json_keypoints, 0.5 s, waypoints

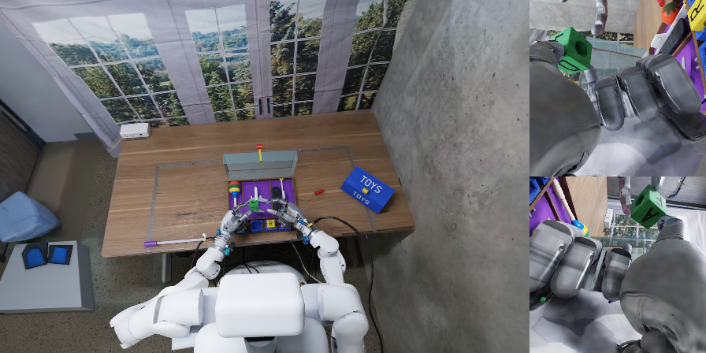R 413 -30 197, 3 99 12, -83 -4 56, 47, tips -49 -139 243, -46 -196 243, -15 -141 140, 8 -146 132, 23 -149 128. L 407 48 195, 25 -92 30, 82 4 -57, 33, tips -63 140 232, -63 182 232, -27 144 136, -6 144 133, 13 147 129. Camera -112 -8 1353, 51 0 -86, 0 -100 0
{"right": {"points": [409.0, -149.1, 182.0, 441.0, -28.7, 178.0, 385.3, -31.5, 215.6], "thumb": [-49.2, -139.1, 242.8], "index": [-45.7, -195.9, 243.1], "middle": [-14.6, -140.6, 139.9], "ring": [8.3, -145.9, 132.0], "little": [23.1, -149.1, 128.3]}, "left": {"points": [376.9, 158.5, 158.2, 428.7, 49.0, 179.6, 384.8, 47.1, 209.8], "thumb": [-63.0, 139.5, 232.0], "index": [-63.1, 181.7, 232.2], "middle": [-27.3, 143.9, 136.2], "ring": [-5.5, 143.5, 133.5], "little": [13.2, 146.7, 129.0]}}

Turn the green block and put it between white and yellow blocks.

{"right": {"points": [409.9, -103.4, 188.2, 444.0, 16.8, 183.2, 385.8, 14.4, 222.5], "thumb": [-48.8, -139.9, 242.7], "index": [-45.6, -195.8, 243.1]}, "left": {"points": [376.9, 158.6, 158.1, 414.9, 48.5, 188.9, 398.5, 47.8, 200.3], "thumb": [-63.0, 139.5, 232.1], "index": [-63.0, 181.6, 232.1], "ring": [-5.5, 143.6, 133.4], "little": [13.2, 146.7, 128.9]}}
